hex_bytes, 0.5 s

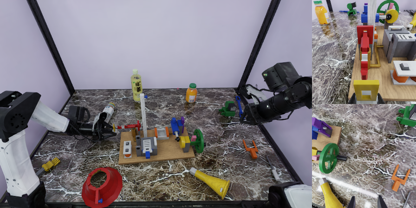R 323 431 409, -21 88 42, 96 10 28, 26. L -206 595 494, 96 27 11, 12 0 -99, 25. Camera 653, -1 65 76, 100 1 0

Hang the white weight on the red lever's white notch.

800800800800800800B9A82D7ED8797B980283ADC4
